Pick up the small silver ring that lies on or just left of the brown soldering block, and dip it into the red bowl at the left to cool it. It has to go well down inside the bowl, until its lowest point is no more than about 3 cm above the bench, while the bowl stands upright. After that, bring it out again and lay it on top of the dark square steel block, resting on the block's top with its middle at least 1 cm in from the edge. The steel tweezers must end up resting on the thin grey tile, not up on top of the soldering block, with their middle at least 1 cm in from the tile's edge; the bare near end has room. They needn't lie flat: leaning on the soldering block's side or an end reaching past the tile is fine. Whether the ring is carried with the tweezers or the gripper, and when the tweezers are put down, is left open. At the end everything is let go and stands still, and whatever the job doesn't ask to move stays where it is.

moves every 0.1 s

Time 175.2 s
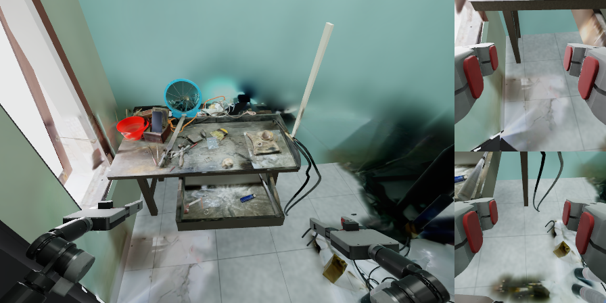C542 R599694361498567574600500503105e606630225 L393694380498567574600503501105e391628244 E500541

R490499502500498501500e500500502 B500500503
R462496509501493502500e498501509 L500497502
R427494514502487504500e496502517 L500497501
R397489514503481505500e494501524 L500497501
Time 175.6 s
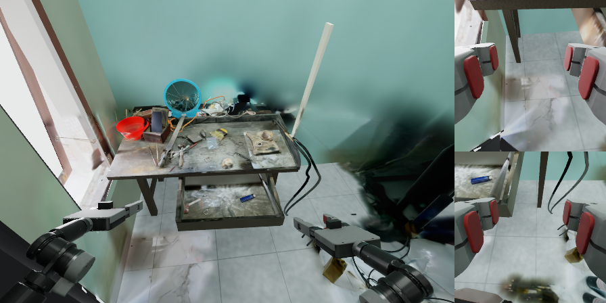C542 R576693364484566573598505517106e605630230 L393694380497568574600503501106e391628244 E500541

R376483507503477506500e492501529 L500496502
R367478496504474505500e491499533 L500497501
R366476483504472503500e490497534 L500498501
R373477470505472501500e489495534
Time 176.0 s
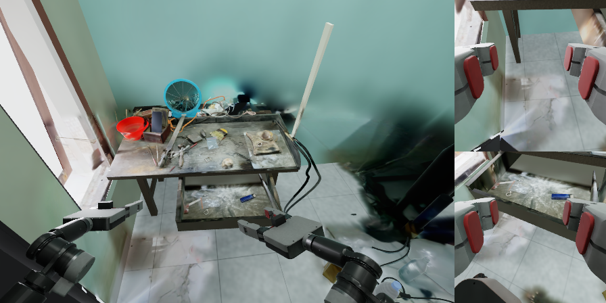C542 R519685358452561563584510554106e602630243 L393694380498567574600503501106e391628244 E500541

R388479461506474500500e489494531
R408483457505476499500e489493528
R430489460505480497500e490492524
R450492468504485497500e492493519
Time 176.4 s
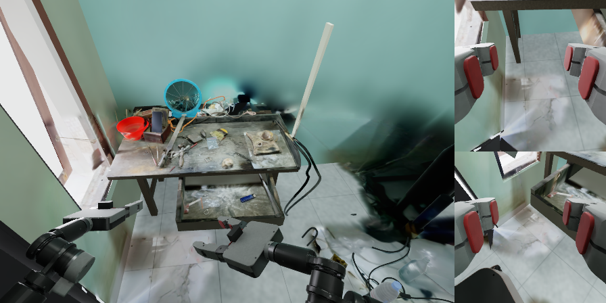C542 R483681340435559547562505579106e598627254 L393694380498567574600503501106e391628244 E500541

R472496481503491498500e496496511
R489496494502496500500e499498503
R498498500
R500498502
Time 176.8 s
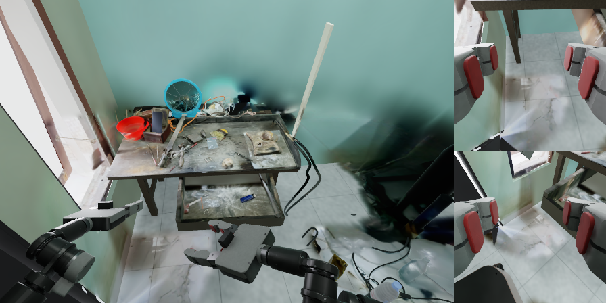C542 R478680336433559544557504582106e597627256 L393694380498567574600503501106e391628244 E500541

R499497502
R499497502
R499497502
R499498501
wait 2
L501499501e499499501
L506496502499503500500e497498504
L513491504498506499500e494497509
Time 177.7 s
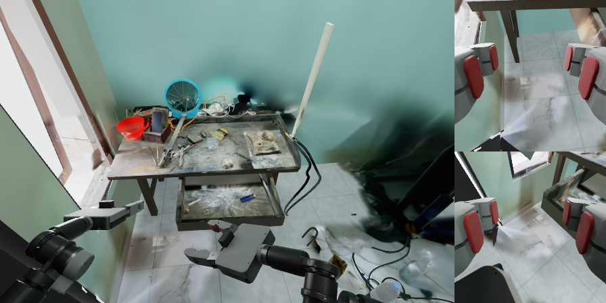C542 R478680336433559544557503582106e597626256 L395693380500568573600502498106e390628245 E500541

L521486506498508499500e492495513
L528483505498512499500e490494515
L536480502498515499500e488492517
L542476499498518500500e487490519
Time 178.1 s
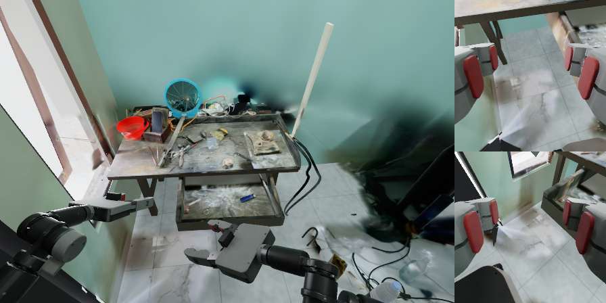C542 R478680336433559544557503582106e597626256 L409686382515571569598501478106e386625252 E500541

L548475493498521500500e486488520
L550473488499522500500e486487520
L549473482499523501500e487487519
L546474478500523501500e489487518
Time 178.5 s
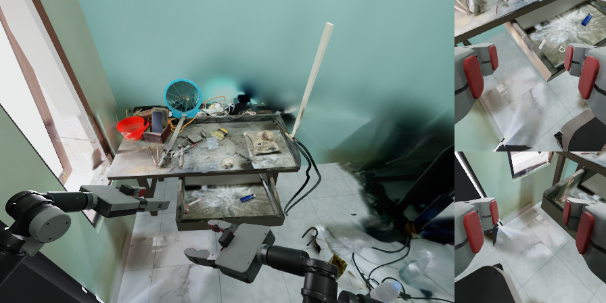C542 R478680336433559544557503582106e597626256 L431675375537573558584500446106e380620260 E500541

L542476475500522501500e490488515
L532481476500519502500e492489513
L523485482501514501500e493492509
L513491489501508500500e496495504
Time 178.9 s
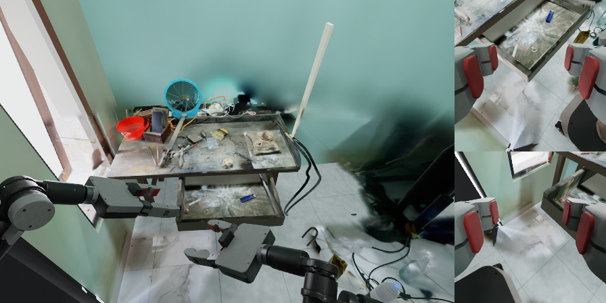C542 R478680336433559544557503582106e597626256 L444667366549573547568502427106e377616265 E500541

L504497496e499498501
hold
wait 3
B505499500
B510498499
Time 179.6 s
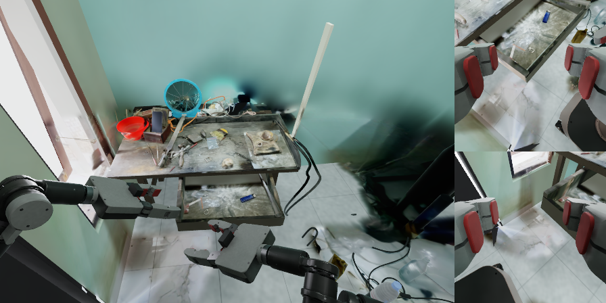C542 R478680337433559544557503582106e597626257 L445667366550573547567502425106e377615265 E500541

B514497498
B517497498
B518496498
B519496497
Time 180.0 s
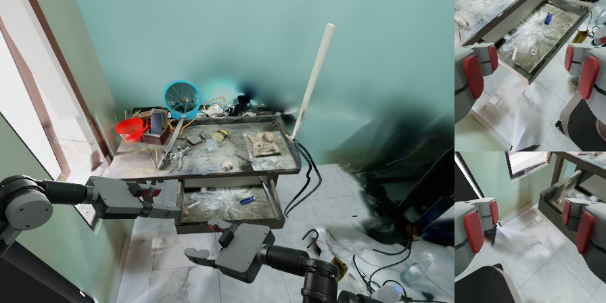C540 R481674341432559544556503582106e600621262 L447661370550573547567502426106e380610269 E500541

B519495497
B519495498
B519495498
B518496497
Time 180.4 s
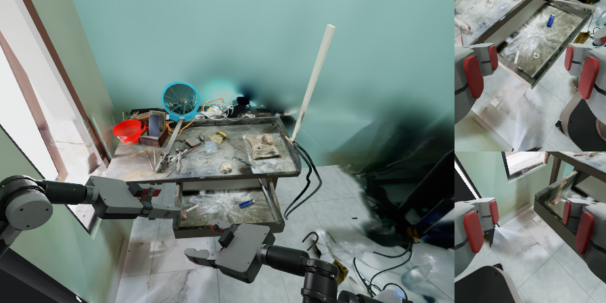C541 R481680341433559545558503582106e599626259 L448667370550573546566502425106e379615270 E500541

B518496497
B518496497
B519495497
B519495497
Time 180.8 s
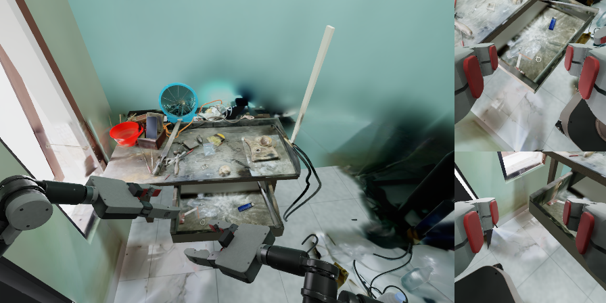C542 R482678341432559544557503582106e601625261 L449665370550573547567502426106e381613269 E500541

B519495497
B519495497
B518496498
B518496498
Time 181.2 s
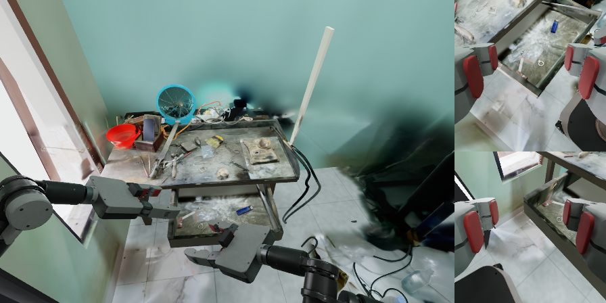C541 R479677338432559544556503583106e599623259 L445663367550573547567502426106e378612266 E500541

B518496497
B519495497
B519495497
B519495497
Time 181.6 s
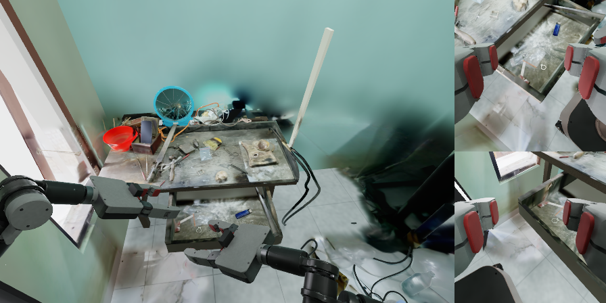C541 R483674338433559544557503582106e601620257 L450660367550573546566502425106e381609266 E500541

B519495497
B518495497
B518496497
B518496498
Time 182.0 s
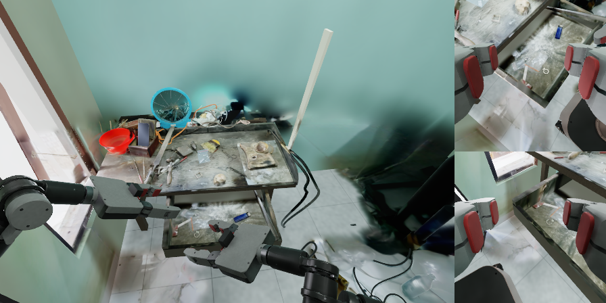C541 R478678338433559545557503582106e596624257 L445664367550573546566502425106e376613267 E500541

B519496497
B519495497
B519495497
B519495497
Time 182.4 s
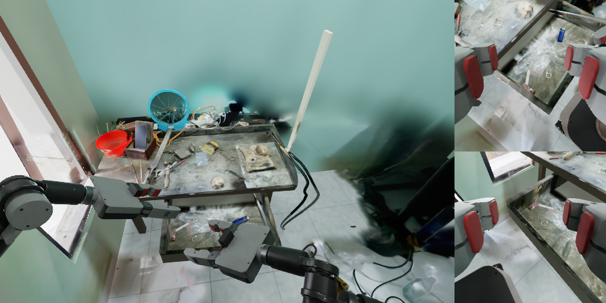C541 R482677339433559545557503582106e600623259 L448663369550573546566502425106e380612268 E500541

B519495497
B519496497
B519496497
B518496498
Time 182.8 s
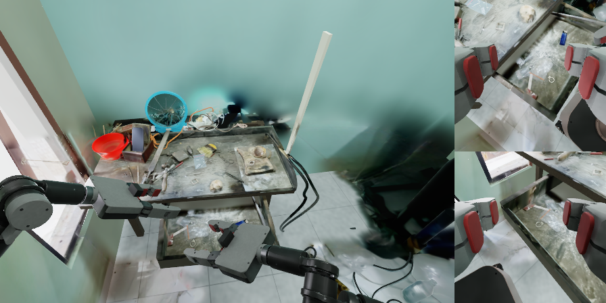C540 R480676342433559545558503581106e598623260 L447663372551573546566502425106e378612272 E500541

B518495498
B518495497
B518495497
B519495497
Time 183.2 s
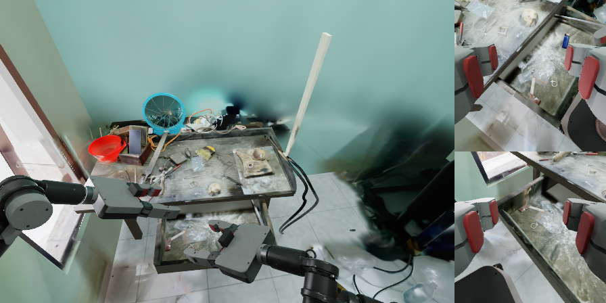C541 R478678340433559544557503582106e596624260 L444665369550573547567502425106e376613268 E500541

B519496497
B519496497
B519496497
B519495497
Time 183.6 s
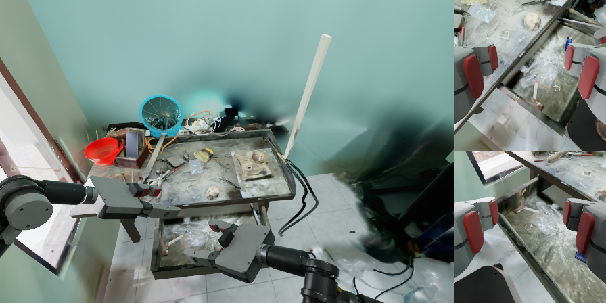C541 R481677340433559545557503582106e599623260 L447664370550573546566502425106e379612269 E500541

B519495498
B519495497
B518495497
B518496497
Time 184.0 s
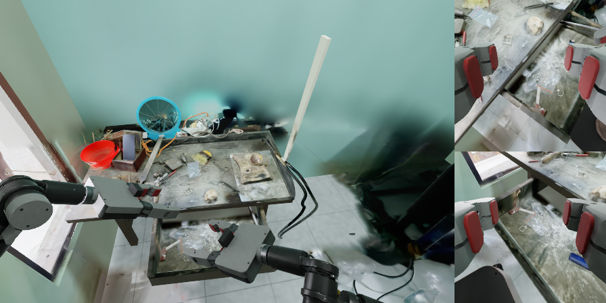C542 R481677340432559544556503583106e600624260 L447664368550573547567502426106e380613267 E500541

B518496497
B519496497
B519495497
B519495497
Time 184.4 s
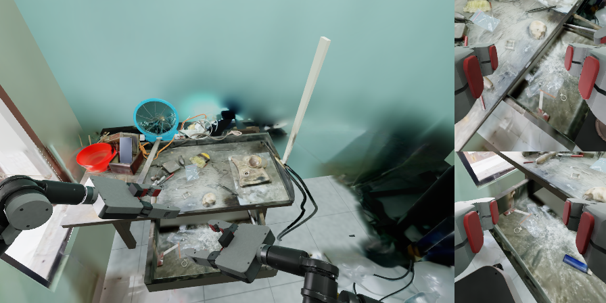C542 R477677341432559544557503582106e596623261 L444664370550573547567502426106e376612269 E500541

B519495498
B518496498
B518496497
B518496497
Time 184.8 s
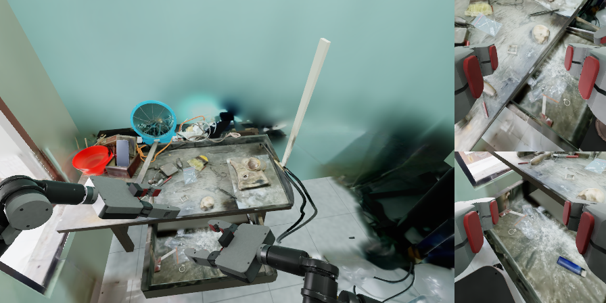C541 R479678340433559545558503581106e596625258 L446665370551573546565502424106e376614270 E500541

B519495497
B519495497
B519495497
B519495497
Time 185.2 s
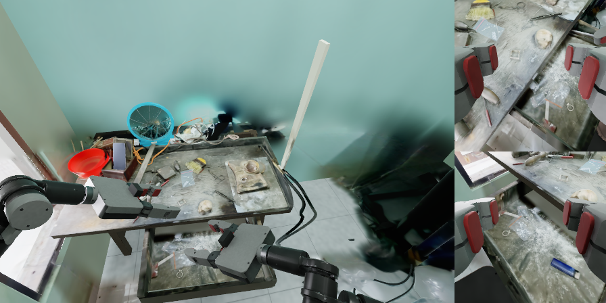C541 R478677341433559545558503581106e596623259 L445664370551573546566502425106e376612271 E500541

B519496497
B519496497
B519496497
B518495497
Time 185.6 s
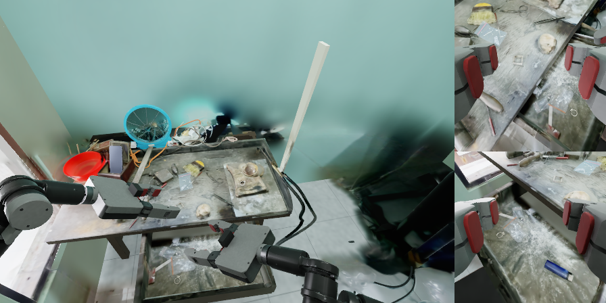C541 R478676340433559544557503582106e597623260 L445663369550573547567502425106e377612268 E500541

B518495498
B518495498
B519496497
B519496497
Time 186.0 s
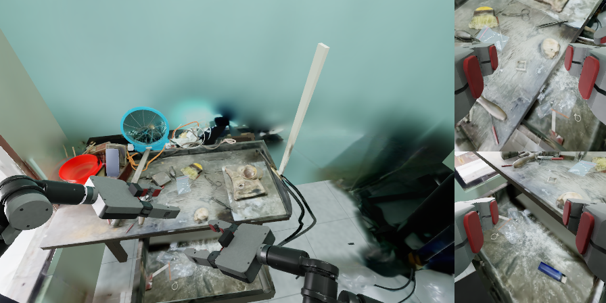C541 R481675339432559544556503583106e600622260 L447662368550573547567502426106e380611267 E500541

B519496497
B519495497
B519495497
B519495497
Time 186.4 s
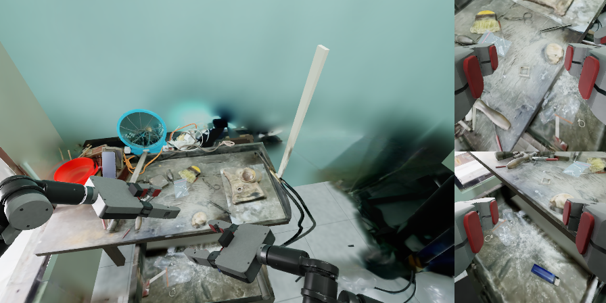C541 R479676341433559544557503582106e597623261 L445663370550573547567502425106e377612270 E500541

B519495497
B518496497
B518496497
B518496497
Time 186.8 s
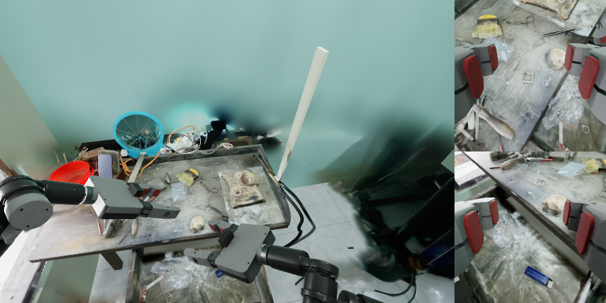C541 R479674341433559545558503582106e597621259 L446661370550573546566502425106e377610270 E500541

B519496497
B519495498
B519495497
B519495497
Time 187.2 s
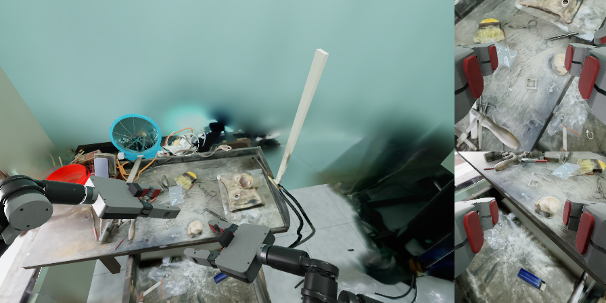C541 R481674342433559545558503582106e599621261 L448661371551573546566502425106e379609272 E500541

B519495497
B519496497
B519496497
B518496498
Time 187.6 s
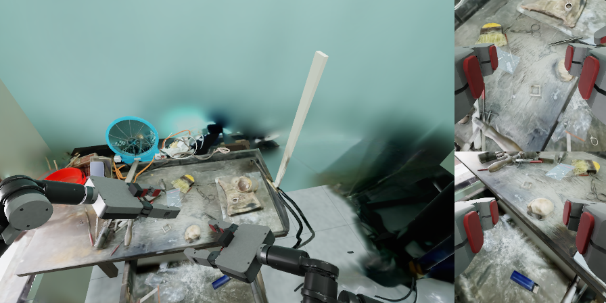C541 R479678338433559545557503582106e597624257 L446665367550573546566502425106e377613267 E500541

B518496498
B518495497
B519495497
B519495497
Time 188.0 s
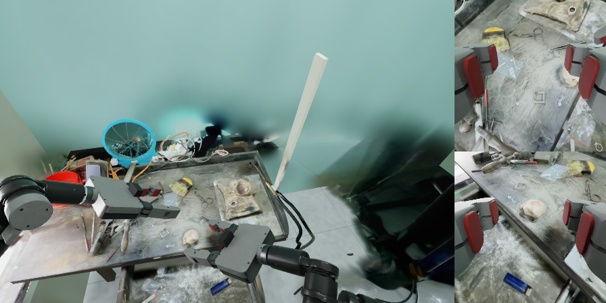C541 R476677344433559544557503582106e594623264 L442664373550573547566502425106e374612273 E500541

B519495497
B519496497
B519496497
B519496497
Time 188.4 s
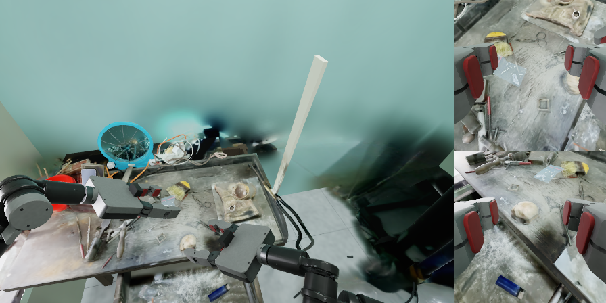C541 R482678343433559544557503582106e600625262 L449665372550573546566502425106e380614272 E500541

B518496497
B518495498
B518495497
B519495497
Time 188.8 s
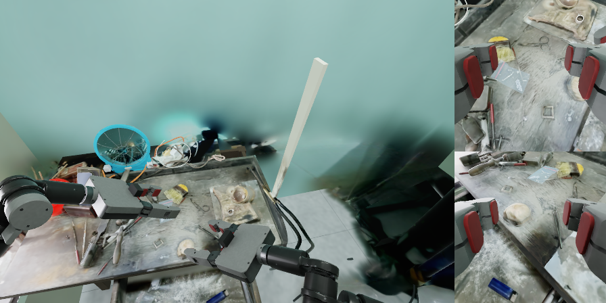C541 R479678339433559545558503582106e597625257 L446665368551573546566502425106e377614268 E500541

B519495497
B519496497
B519496497
B519496497
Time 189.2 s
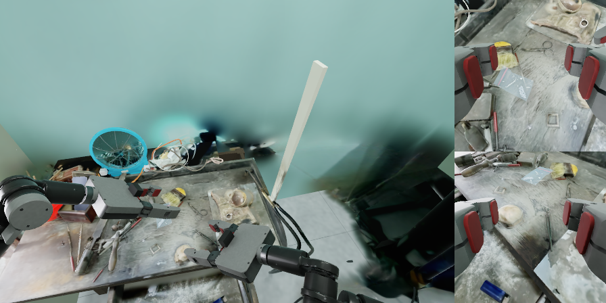C541 R477677339432559544557503582106e596623259 L444663368550573547567502426106e376612267 E500541

B519496497
B519495498
B514496498
B509497499
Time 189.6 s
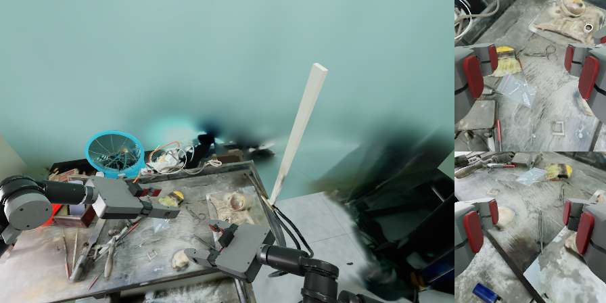C541 R480678338433559545557503582106e599624257 L447665368550573546566502425106e379613267 E500541

hold
hold
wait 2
R500503504500500500460
R499506507501500500460
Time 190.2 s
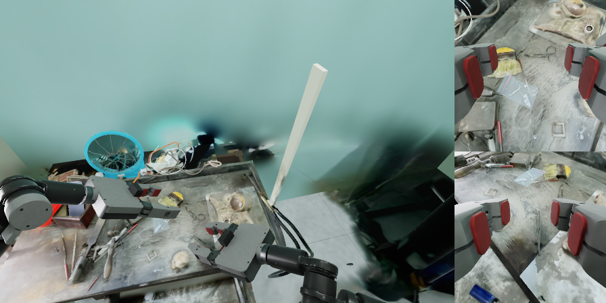C541 R480678339433559545557503582065e599624258 L447665367550573546566502425106e379613267 E500541

R499508507501500500466
R500508506500500500470e504496510
R500505505500500500509e506495511
R500504505
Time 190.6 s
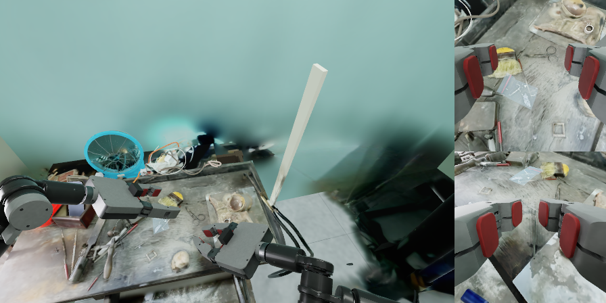C541 R480681342433558545557503582030e599623260 L447665367550573546566502425106e379613267 E500541

R500507504
R500506504
R500504503
R500504503
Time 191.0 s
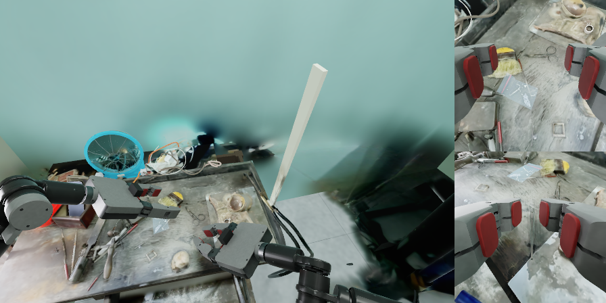C541 R480684343433558545557502582032e598622261 L447665367550573546566502425106e379613267 E500541

R500505503
R499504502
R499504502
R500503502
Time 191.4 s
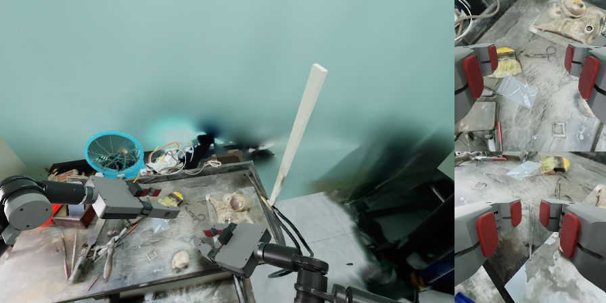C541 R480686344433558545557502582033e598622261 L447665367550573546566502425106e379613267 E500541

R500503502e503498504
R500502501
R500502501
R500503500
